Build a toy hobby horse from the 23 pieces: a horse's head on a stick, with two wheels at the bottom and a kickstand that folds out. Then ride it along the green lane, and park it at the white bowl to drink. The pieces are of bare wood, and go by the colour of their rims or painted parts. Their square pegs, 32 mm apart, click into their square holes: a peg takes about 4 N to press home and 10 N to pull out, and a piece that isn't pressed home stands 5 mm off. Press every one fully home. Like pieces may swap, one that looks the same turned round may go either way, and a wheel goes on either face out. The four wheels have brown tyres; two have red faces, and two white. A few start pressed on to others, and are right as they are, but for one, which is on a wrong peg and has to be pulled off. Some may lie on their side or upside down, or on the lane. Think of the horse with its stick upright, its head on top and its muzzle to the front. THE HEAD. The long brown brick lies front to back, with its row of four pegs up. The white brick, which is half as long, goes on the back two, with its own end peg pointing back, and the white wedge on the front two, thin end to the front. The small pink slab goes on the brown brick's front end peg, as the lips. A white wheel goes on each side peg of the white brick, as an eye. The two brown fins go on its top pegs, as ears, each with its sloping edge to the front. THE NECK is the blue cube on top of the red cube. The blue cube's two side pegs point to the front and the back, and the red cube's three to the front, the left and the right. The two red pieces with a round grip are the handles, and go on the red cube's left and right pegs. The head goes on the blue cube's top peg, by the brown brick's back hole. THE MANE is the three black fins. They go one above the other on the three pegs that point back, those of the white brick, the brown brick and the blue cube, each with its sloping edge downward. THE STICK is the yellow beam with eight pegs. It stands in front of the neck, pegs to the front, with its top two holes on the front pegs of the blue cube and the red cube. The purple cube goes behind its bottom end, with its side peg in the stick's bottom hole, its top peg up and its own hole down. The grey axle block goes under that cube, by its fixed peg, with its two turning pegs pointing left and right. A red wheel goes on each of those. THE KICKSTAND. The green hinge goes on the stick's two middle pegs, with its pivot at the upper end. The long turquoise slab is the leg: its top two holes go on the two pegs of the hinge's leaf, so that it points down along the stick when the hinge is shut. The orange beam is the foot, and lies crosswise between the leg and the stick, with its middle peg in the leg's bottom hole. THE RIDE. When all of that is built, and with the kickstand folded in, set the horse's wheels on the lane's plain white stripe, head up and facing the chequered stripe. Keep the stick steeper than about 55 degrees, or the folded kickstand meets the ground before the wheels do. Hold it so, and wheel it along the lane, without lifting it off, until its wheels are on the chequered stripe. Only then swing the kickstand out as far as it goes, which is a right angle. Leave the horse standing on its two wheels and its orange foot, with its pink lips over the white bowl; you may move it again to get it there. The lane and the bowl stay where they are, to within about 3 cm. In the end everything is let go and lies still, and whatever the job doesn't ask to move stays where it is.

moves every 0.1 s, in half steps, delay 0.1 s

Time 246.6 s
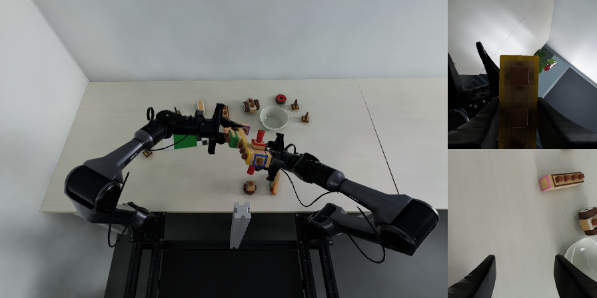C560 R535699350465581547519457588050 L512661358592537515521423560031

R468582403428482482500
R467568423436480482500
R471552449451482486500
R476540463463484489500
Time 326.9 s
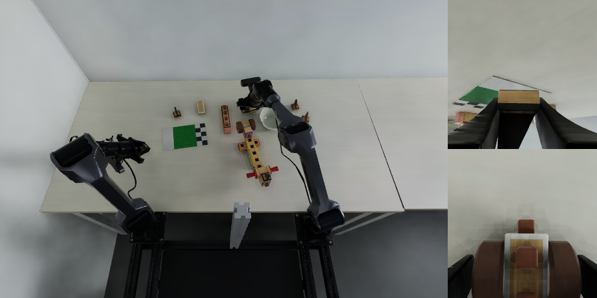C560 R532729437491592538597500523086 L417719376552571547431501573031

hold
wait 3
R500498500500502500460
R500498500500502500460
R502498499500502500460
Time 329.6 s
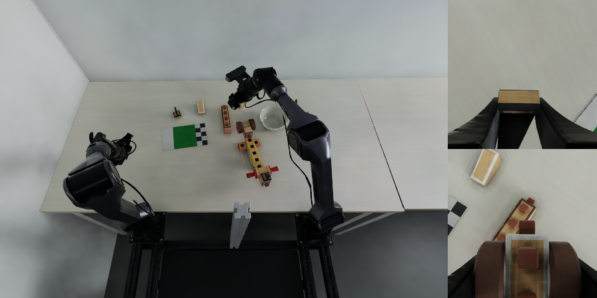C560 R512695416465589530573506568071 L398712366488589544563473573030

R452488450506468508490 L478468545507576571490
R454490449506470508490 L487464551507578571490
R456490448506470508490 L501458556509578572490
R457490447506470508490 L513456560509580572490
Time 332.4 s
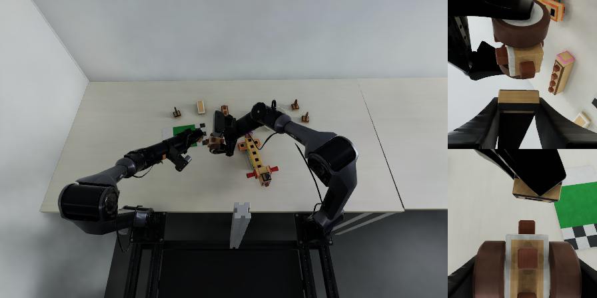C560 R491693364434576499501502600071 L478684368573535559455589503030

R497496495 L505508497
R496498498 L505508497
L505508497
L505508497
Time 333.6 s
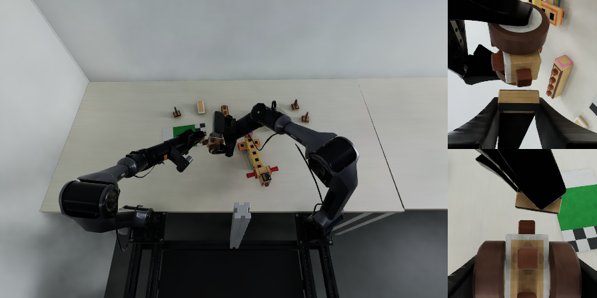C560 R491693364434575500501501600071 L479685368573535558456590501031

L503502498503502498490
L507504495504504495490
R500498500 L509506496
R498498501 L510506500
R498496501 L507504500
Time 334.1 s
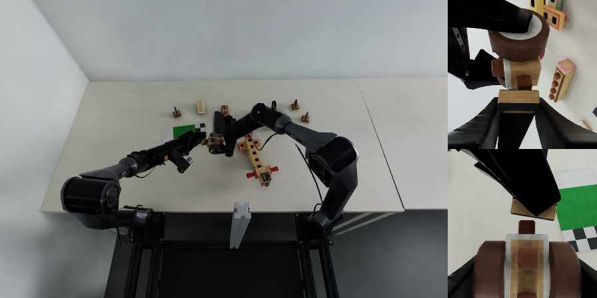C560 R491693364434575500501501600071 L480685367575533557458591503031

R498496501501500502490 L506504498
R496496501 L505502497
R496494501 L505502497
R496494501 L504504495
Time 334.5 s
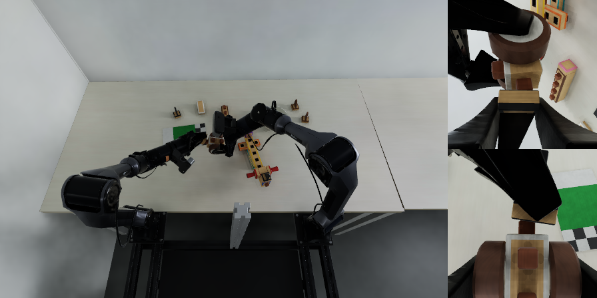C560 R491693364434575500501501600071 L481686367575532558458591503031

R497492502 L503506493
R499492506500502503490 L500510490
R499490508 L500514486
R499488508502502503490 L498518484500502503490
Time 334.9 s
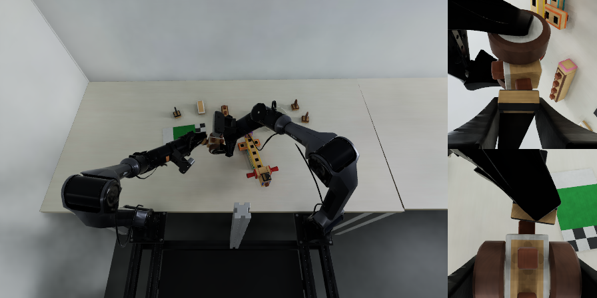C560 R491693363434575499500501600071 L481686367575532559459591503031

R498488511502504503490 L497520482
R496488512502504503490 L500518486
R496486512503504505490 L500514490
R498486514503504505490 L501510492
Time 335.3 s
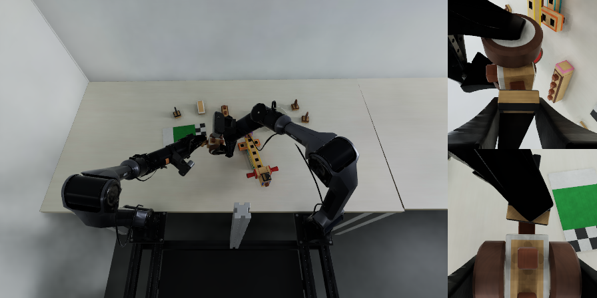C560 R491693363434575499500502600071 L480687366574532559458591503031

R498488514502504503490 L501510492
R499488513502504503490 L501510492
R499488513502504503490 L500510493
R499490513 L500510493
R499490513 L500510493
R498490511 L500510493
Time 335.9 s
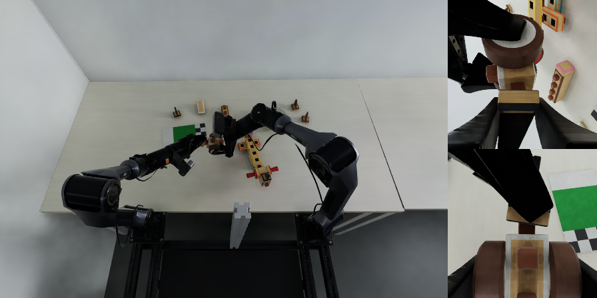C560 R491693363434575499500501600071 L481687366575532559459591504030

R500490510 L501508494
R496490505 L504508492500500503490
R492490503502502503490 L506508488501496502490
R493490500 L507508490502492496490
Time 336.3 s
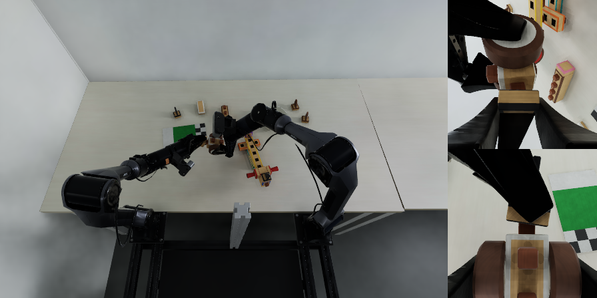C560 R491693363433575499500501600071 L481687366574531559459591503030

R492490499501500504490 L507506493504492492490
R489488498 L510504493505492489490
R489488495 L511504492505492489490
R485484496 L517508490503494490490
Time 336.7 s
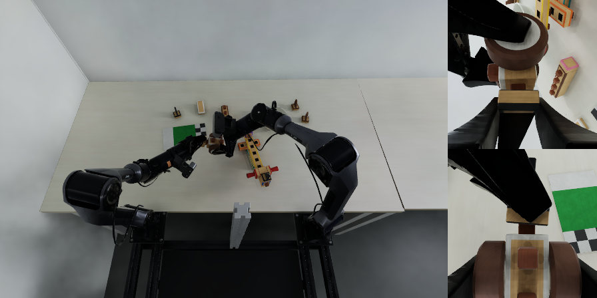C560 R491693363433574499499501600071 L481687365571524566466594502030

R479480495500500507490 L524510488503496493490
R475474493501500509490 L524512483501502494490
R470468492503500510490 L524514478498508494490
R469468490503500510490 L522512479497516500490
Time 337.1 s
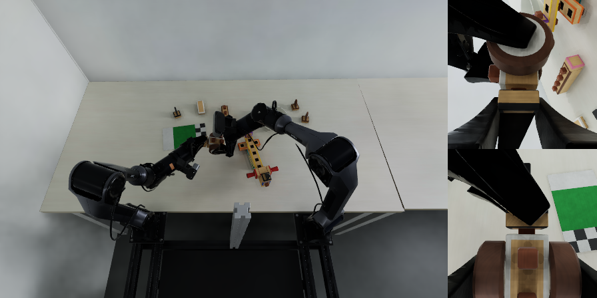C560 R491693363433574499500501600071 L482687366568519570471596502030

R471470494503500510490 L522510482497520507490
R473470492503500510490 L523510481499516516490
R473470492501500512490 L525510480502510520490
R473470492500500510490 L524512478503504515490
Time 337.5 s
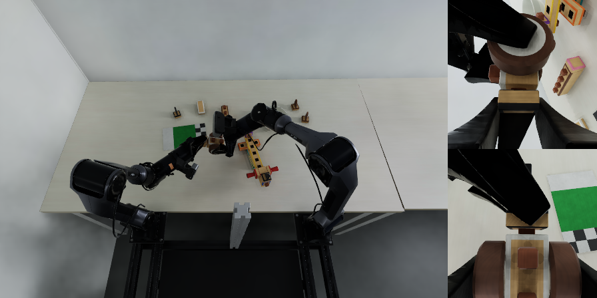C560 R491693363433574499499501600071 L482687365569520570470595502030

R473470492501500509490 L522514479503502508490
R482482496500500507490 L517510486500506503490
R490494497500502503490 L510506493497510500490
R497500500497502500490 L500502497497508500490
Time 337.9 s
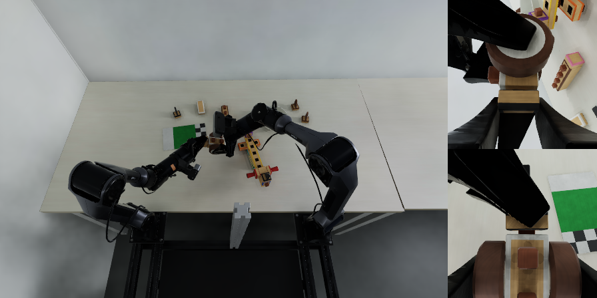C560 R491693363433574499498500600071 L482687365566520572469595502030

R504508499496502498490 L491500501498504501490
R503506500 L494500502
R503504500 L496502501
R504504502 L497500502
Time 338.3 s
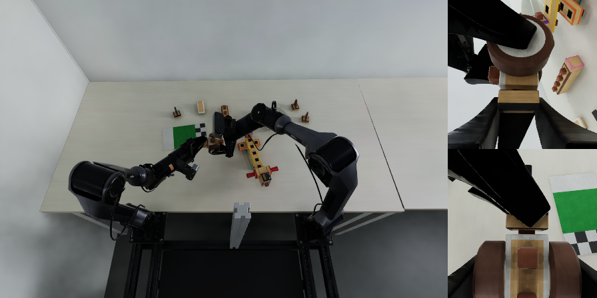C560 R490693363433574498498500600071 L481687365569520570471596502030

R504504502 L497500502
R504504502 L497500502
R504504502 L497500502
R504504502 L497500502
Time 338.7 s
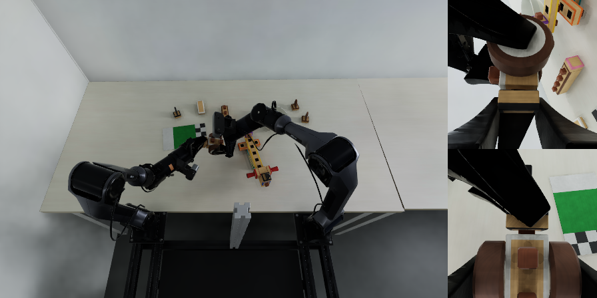C560 R490693363433574498498501600071 L481687365569520570471596502030

R504504502 L498500504
R494494499500502503490 L503502498503502505490
R486482498502500506490 L509504491506504505490
R479476495501500509490 L518506487507508507490
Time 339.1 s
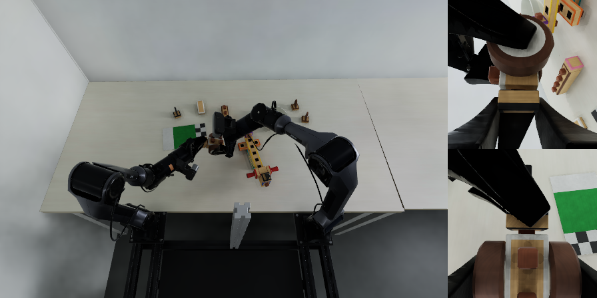C560 R490693363433574498498501600071 L481687365569520570471596502030

R474470494503500510490 L526508484506510508490
R467462492502500513490 L528512478502514503490
R459454487502500516490 L531518471499518498490
R459454487502500516490 L529514472500524503490
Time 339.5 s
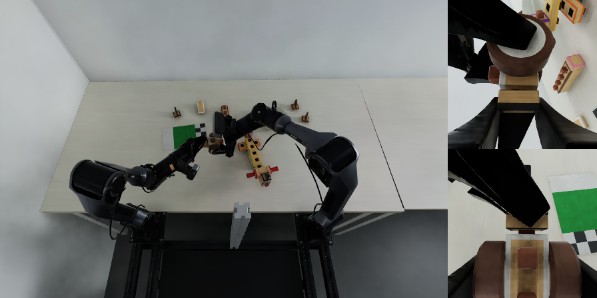C560 R491693363433574499498500600071 L482688365568518571472596502030

R461456486502500516490 L528508473499528508490
R461456486500500514490 L529510472501520519490
R464456487500500514490 L531510471506512525490
R464456487502498516490 L531512471506506518490
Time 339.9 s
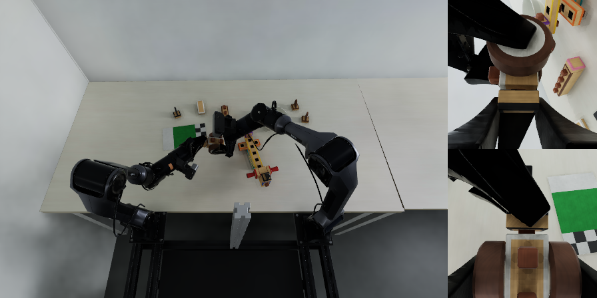C560 R490693363433574499499501600071 L481688365569520570470596502030

R463456489503498515490 L531514471507504510490
R474470491503498510490 L522510479505510504490
R485486493499500506490 L514504488503514500490
R492494496497502502490 L501502494500512500490
